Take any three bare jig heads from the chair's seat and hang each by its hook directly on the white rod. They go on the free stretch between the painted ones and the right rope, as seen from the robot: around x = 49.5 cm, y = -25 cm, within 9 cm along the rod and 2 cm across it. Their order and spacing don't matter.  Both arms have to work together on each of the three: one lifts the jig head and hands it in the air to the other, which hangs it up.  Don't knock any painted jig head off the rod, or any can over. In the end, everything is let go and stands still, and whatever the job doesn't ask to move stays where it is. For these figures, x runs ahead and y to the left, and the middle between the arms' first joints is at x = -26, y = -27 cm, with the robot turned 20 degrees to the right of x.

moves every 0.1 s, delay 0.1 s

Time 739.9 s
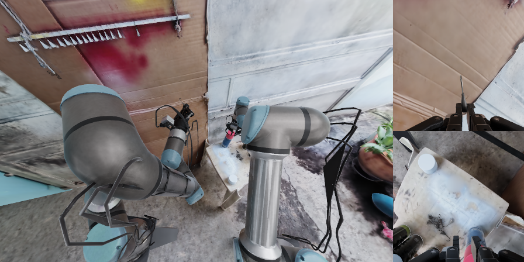C556 R564731394495599491422501563020 L479622380512501599585448491010

R549567502496552499500 L451403520516475545490
R545569502496552499500 L453406520516475545490
R541570502496552499500 L455408520517475545490
R535576501497541499500 L458408522515478539490
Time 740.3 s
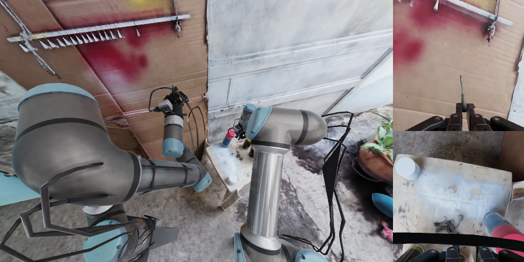C556 R574745394492599491451504587020 L469602385496489599598479502010

R530581501497529500500 L460407524512481533490
R522588501498518500500 L464407528508487522490
R515593500499510500500 L469407531505492514490
R509597500500505500500 L473411534503495507490
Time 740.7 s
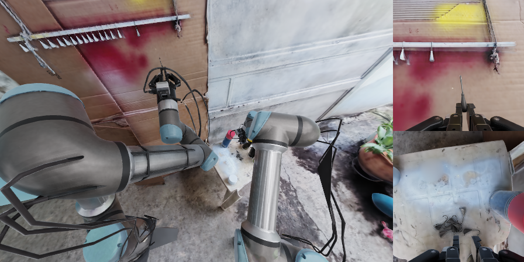C556 R582764395489599491477506597020 L460581391485476596598506517010

R505599499 L477415536502498503490
R503588499 L481431536
R502577499 L484446537
R501554499 L489465527
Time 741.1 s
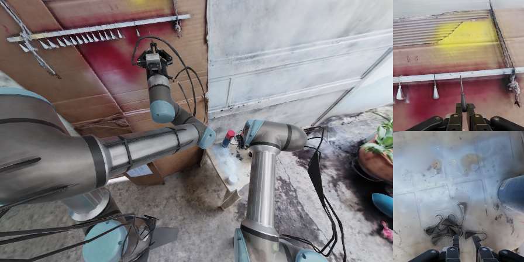C556 R583786395489599492480506598020 L455561400483473595597510520010

R501535499 L492479519
R501520499 L496488510
R501511499 L498495505
R500505499 L499498503
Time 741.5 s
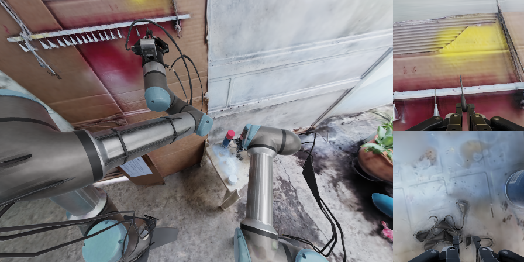C556 R583797395489599492480506598020 L453554405483473595598510520010

hold
R500498500
R500496500
R500496500
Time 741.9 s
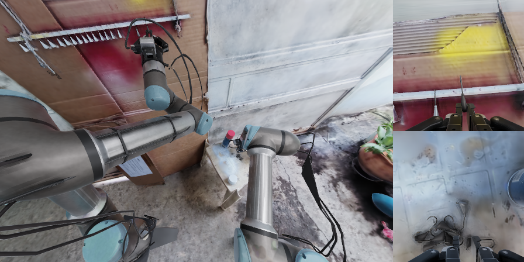C556 R583799394489599492481506598020 L452554405483473595598510520010

R500496500
R500496501
R500497501
hold
hold
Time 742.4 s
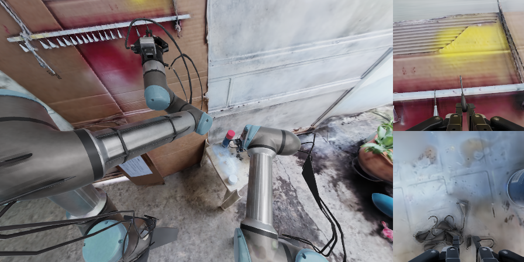C556 R583798394489599492481506598020 L452554405483473595598510520010

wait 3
R495505499500500499500 L499500506500500501490
R489508497500500498500 L497499512
R484512496501500496500 L496499518500500502490
R480515495501500496500 L494498522
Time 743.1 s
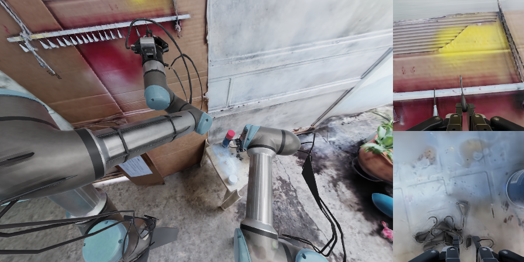C556 R583798395490599492481506598020 L452554406483473595597510520010

R479516494501500495500 L495500520
R478517493501500495500 L495501518
R481517493501500496500 L497504513
R483517493501500496500 L498507510
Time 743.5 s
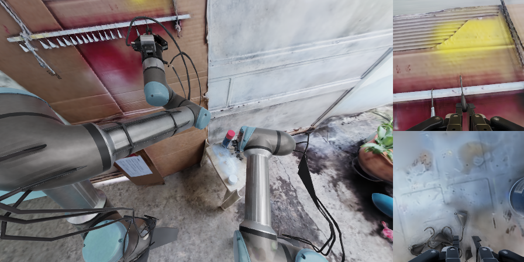C556 R578801394494600493481506598020 L451554411484473595597511520010

R488516494 L498509507
R492516495 L499511505
R495512496 L499508503
R497509498 L499506502
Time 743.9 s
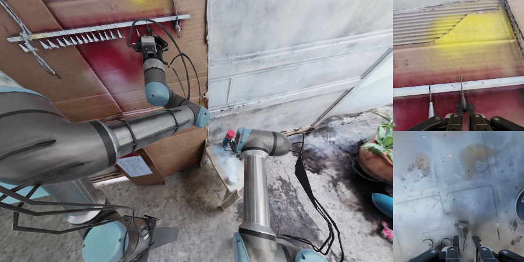C556 R575804393496600494481506598020 L451556413484472595597511520010

R499506499 L499504501
R499504499 L499502500
R499503499
R499502499
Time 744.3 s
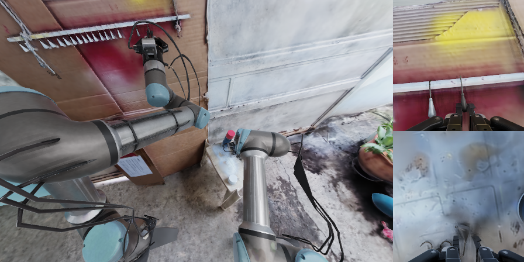C556 R575806393496600494481506598020 L451557413484472595597511520010

R499502499
hold
hold
hold
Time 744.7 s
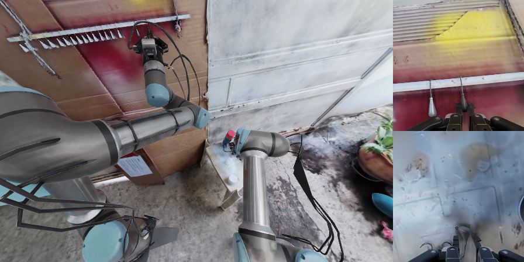C556 R574806392497600494481506598020 L450557413484472595597511520010

hold
hold
R501499501500500501494 L500499500500499500514
R501499500500500501494 L500499500500499500510
R501499500500500501494 L500499500500499500510
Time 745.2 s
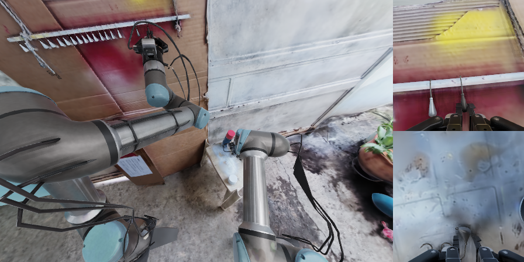C556 R574806392497600494481506598020 L450557413484472595597511520010

R501500500 L501500501500500500510
hold
hold
hold
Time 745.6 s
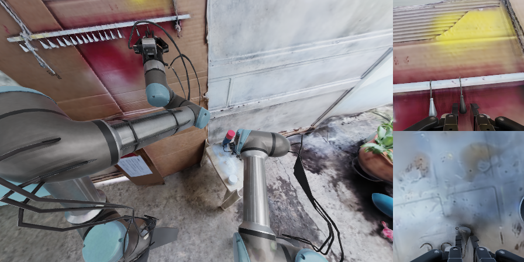C556 R574806392496600494481506598014 L450557413483472595597511521020

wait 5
R500501501
R500503501
R500504501 L500500499
R500506500 L500500498
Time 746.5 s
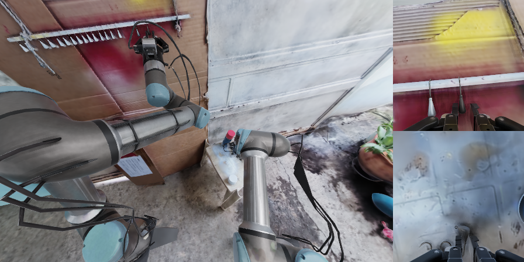C556 R575806393496600494481505598014 L451557413484472595597511520020

R499506498 L501502493
R499506498 L502503488
R499505498 L504504479
R499504498 L505506473
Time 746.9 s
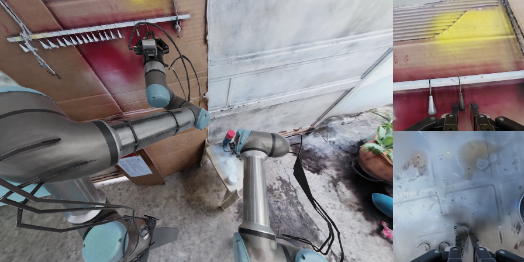C556 R575807393496600494481505598014 L451558412484473595597511520020

R499503498 L507508463
R499502498 L508511455
R499502499 L507509463
L505506473
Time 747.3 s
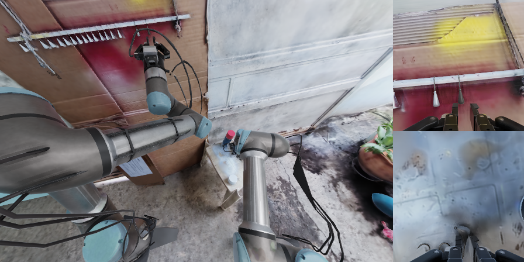C556 R575808393496600494481505598014 L452560404484473595597511520020

L502503484
L501501492
L500500496
L500499498
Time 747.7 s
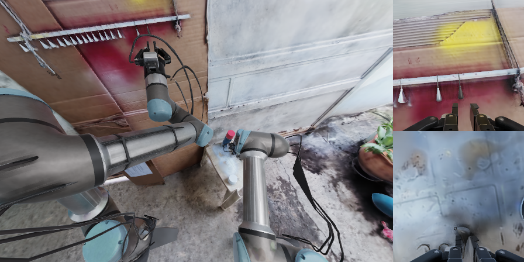C556 R575808393496600494481505598014 L453562399484473595597511520020

hold
hold
hold
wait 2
R500500499499500501485 L507516495497504493500
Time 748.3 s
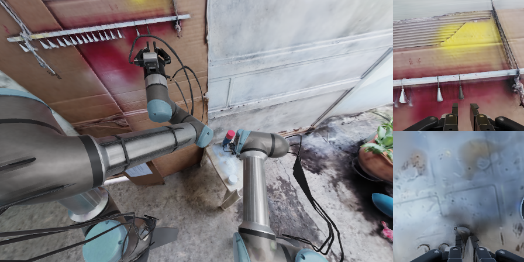C556 R574808393496600494481505598014 L453561399484472595597511520020

R500500499499500501485 L514533488494508486500
R500500499499500501485 L521549481491511479500
L525559476490514474500
R501500499500500500489 L528564474489515472500
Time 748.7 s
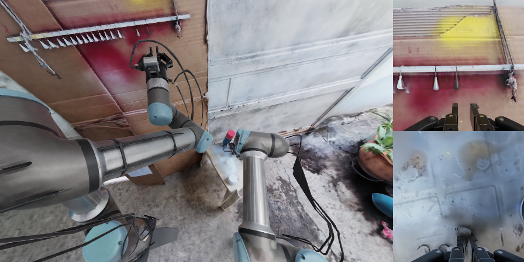C556 R574808393495600493481506598011 L456568397486478597599503515020

R501500499500500500489 L529566472489515471500
R501500499500500500489 L529567472488515470500
R500500499 L529568471488516470500
R499496499 L529568471488516470500
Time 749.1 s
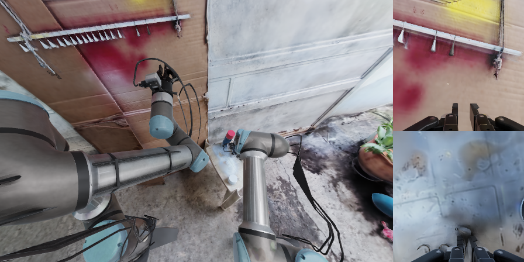C556 R574808393495600493481506598011 L463583390495490599598480503020

R497492499 L530568471488516470500
R498481499 L530568471488516470500
R499471500 L530568471488516470500
R502446500 L530568471488516470500
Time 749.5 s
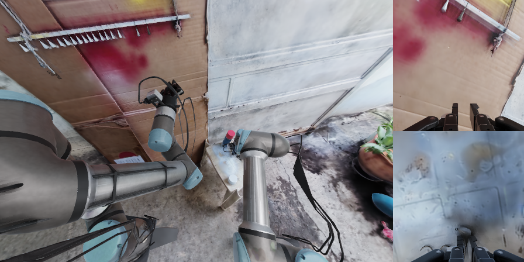C556 R574807392495600493481506598011 L470599384507499600589456493020

R504425499 L530568471488516470500
R506408497 L530568471488516470500
R508396495 L530568471488516470500
R504393495501497500490 L530568471488516470500
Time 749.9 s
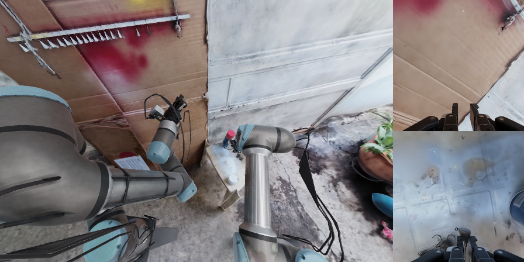C556 R574792391495600493481506598011 L477615377521506598574434488020

R499392494501494500490 L530568470488516470500
R485397495502477500490 L530567470488516470500
R471402496502462501490 L530567470488517470500
R457407498503448501490 L529566471488517470500
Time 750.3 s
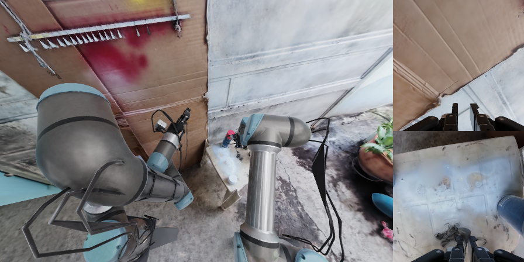C556 R574764390495600493471506596011 L485633369538508592550414487020

R448411499503439501490 L529565472488517470500
R443413499503435501490 L527563475488516470500
R440414500503433501490 L526560477488516470500
R438415500503432501490 L526557481488516471500
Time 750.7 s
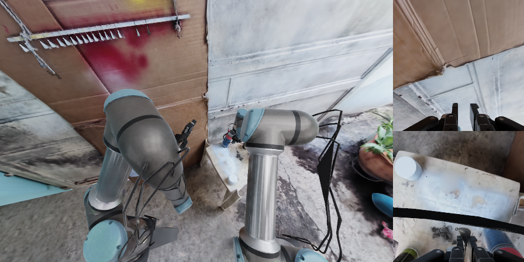C556 R563746390497600493433503574011 L491647363551507586529405491020

R437415500503431501490 L525555485489516471500
R437415499503431501490 L527559491491512478500
R437415499503431502490 L529563497494508485500
R437415499503431502490 L530562507497504492500
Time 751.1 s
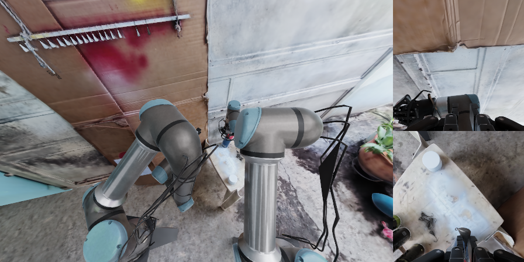C556 R548726390500600494403501526011 L498660360562501579505400498020

R437415499503431502490 L530560515498502496500
R437415500504431502490 L530555523
R437415500504431502490 L530551528
R442423493504443501490 L528541531
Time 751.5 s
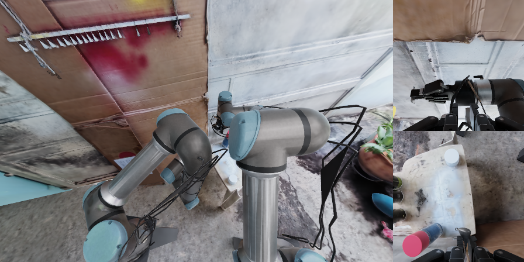C556 R533706390500600496405499469011 L505675363564500577500400500020

R446431487503454501490 L526532531
R457446483502470500490 L524521530
R466459481502482500490 L523513529
R477472485501491500490 L517507522
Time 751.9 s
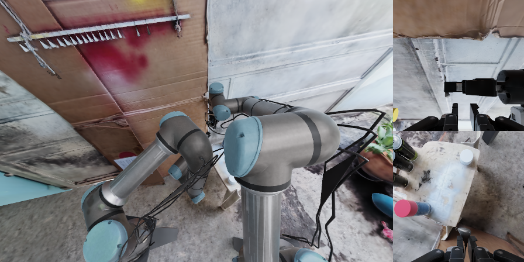C556 R521690387500600499425499434011 L512683370564500577500400500020

R486483489501496500490 L512504514
R492490494 L507503508
R496494497 L503502503
R498495499 L501502501
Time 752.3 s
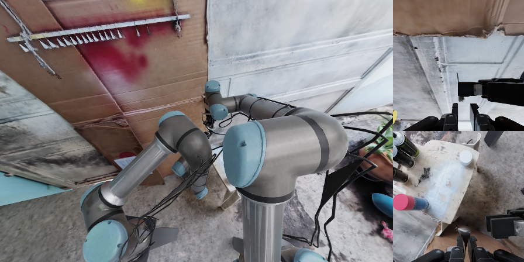C556 R516686385500600499429499430011 L516684374564500577500400500020

R499496499
R499497500
R499498500
hold
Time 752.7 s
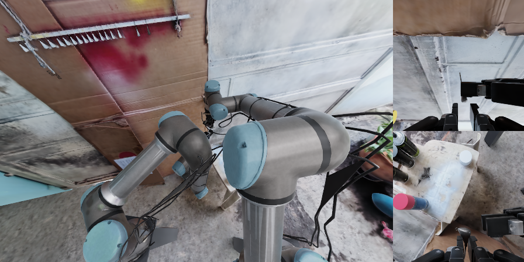C556 R516685384500600500429500429011 L516684375564500577500400500020

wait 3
L503497507
L506496514
L509496517
L511495519
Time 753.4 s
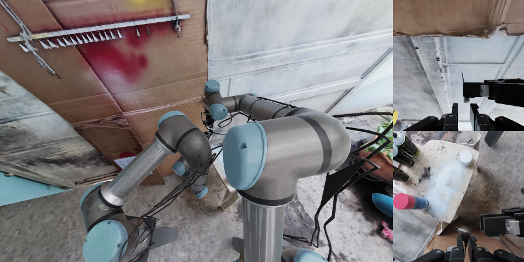C556 R516685384500600500429500429011 L516685376564501577500400501020

L512496518
L512496517
L510497513
L508497510
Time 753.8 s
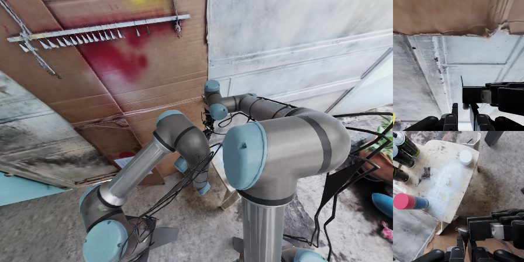C556 R516685384500600500429500429011 L519684380564501577500400501020

L505497507500500500480
L503497504500500500480
L502497503500500500480
L502497502
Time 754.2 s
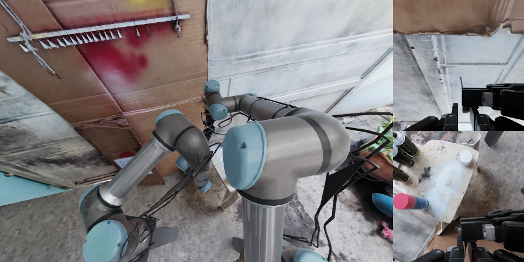C556 R516685384500600500429500429011 L520684381564501577500400501015

L501499502500500500490
L501499501500500500490
L501499501500500500490
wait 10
R500500499500499500514
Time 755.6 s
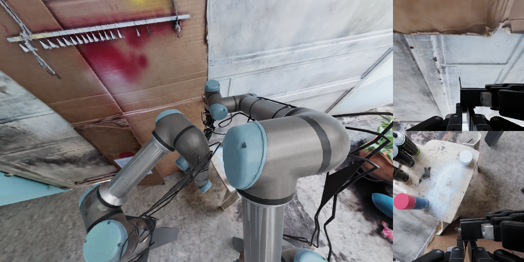C556 R516685385500600500429500430011 L520684382564501577500400501010

R500500499500499500510
R500500499500499500510
R500500499500500500510
R500496499500500500509
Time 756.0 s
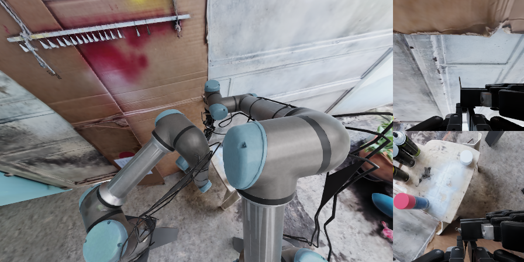C556 R516685385500600500429500429017 L520684382564501577500400501010

R499492499
R500485500
R500478500
R509478512 L495499494
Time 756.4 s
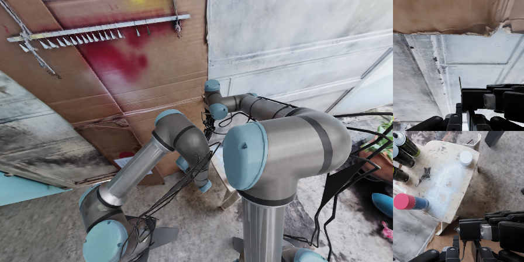C556 R516684384500600500430500429020 L521684382564501577500400501010

R518481524 L490499488
R532488531 L478496474
R544494535 L469493462
R554503530 L461482457501499502490
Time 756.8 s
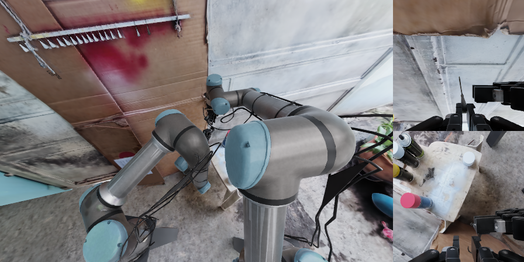C556 R520679388500600500430500429020 L518683379564501577500400501010

R562507525 L456471457502498505490
R567510519 L456455471506492516490
R570512516 L457442485509486527490
R554510511 L460429500512481536490
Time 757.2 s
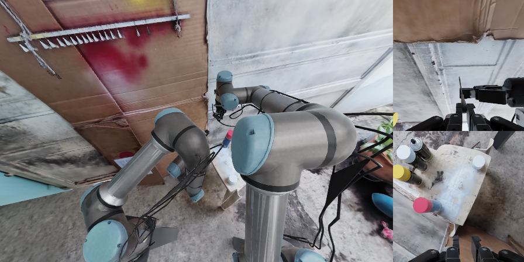C556 R534680395500600500430500429020 L508677370562502579505400498010

R538509506 L461421510514478542490
R522506503 L461415516515477545490
R511504501 L461411518515476546490
R505502500 L461410520515476547490
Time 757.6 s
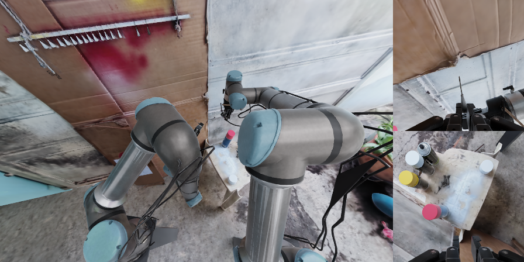C556 R544682397500600500430500429020 L499658372545509589537408491010

R503502500 L461409520515475547490
L461408521515475548490
L462407521515475548490
L462406521515475548490
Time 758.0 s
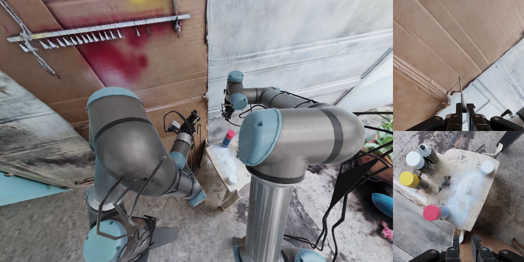C556 R545682397500600500429500429020 L490636378522509597571431490010

L463406521515475547490
L463406521515475547490
L464407521515474547490
L465409522515474547490
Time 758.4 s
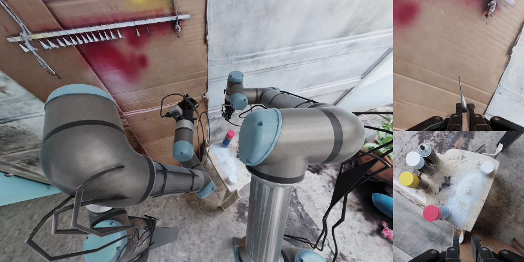C556 R546683397500600500429500429020 L482613383500499600593464500010

L466412522515474547490
L467411524513477542490
L467409527512479538490
L469405531508484528490
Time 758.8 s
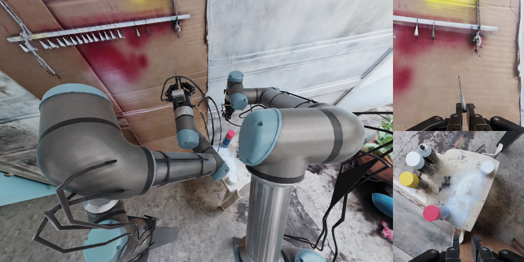C556 R546683397500600500429500429020 L473590390482481597598501518010

L471405534505489518490
L475408536503494510490
L478412537502497505490
L482430538
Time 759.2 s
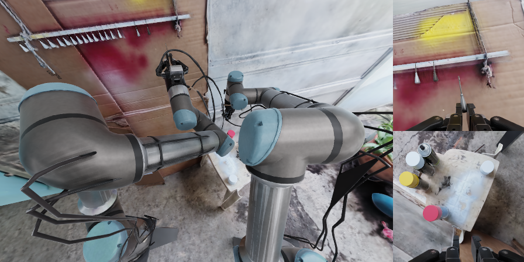C556 R545683397500600500429500429020 L468570397477474594595514527010

L485446538
L489466529
L493480520
L496490512
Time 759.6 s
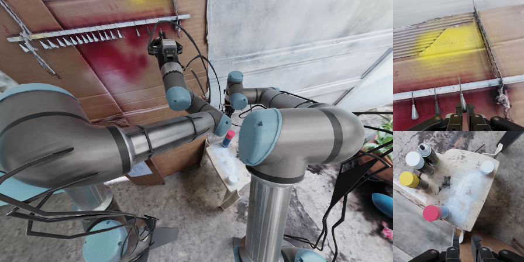C556 R545683396500600500429500429020 L464555405477473593595515528010

L499496507
L500500504
L501501502
L501502501
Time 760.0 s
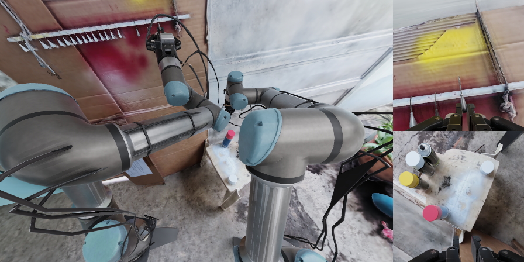C556 R545683396500600500429500429020 L463553408477473593595515528010

L501502500
hold
hold
hold
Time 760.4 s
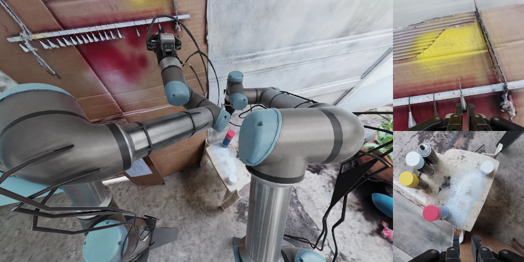C556 R545683396500600500429500429020 L463554408477473593595516528010

hold
L498500505
L497500512499500500490
L495499518498501501490
L494498522
L494499521
L495501518
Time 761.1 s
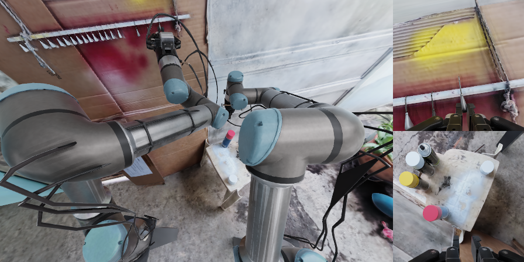C556 R545683396500600500429500429020 L463554411478474594595516527010

L496504514
L497507510
L498509507
L499511505
